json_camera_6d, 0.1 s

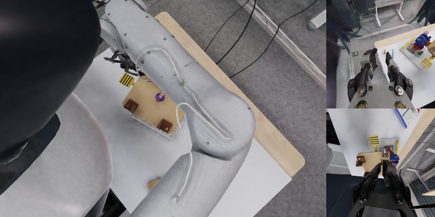R -75 -125 897, 2 23 97, 59 -79 17, 4. L -191 -328 953, 83 -17 54, 35 91 -24, 22. Camera 1115, 0 -26 -96
{"right": {"position": [-0.075, -0.125, 0.897], "rotation": [-0.806, -0.573, 0.150, 0.592, -0.788, 0.172], "gripper": 0.004}, "left": {"position": [-0.191, -0.328, 0.953], "rotation": [0.443, -0.387, -0.809, 0.347, 0.906, -0.244], "gripper": 0.022}}

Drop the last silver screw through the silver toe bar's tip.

{"right": {"position": [-0.075, -0.136, 0.908], "rotation": [-0.805, -0.573, 0.154, 0.592, -0.790, 0.157], "gripper": 0.000}, "left": {"position": [-0.191, -0.328, 0.953], "rotation": [0.443, -0.389, -0.808, 0.346, 0.905, -0.246], "gripper": 0.023}}
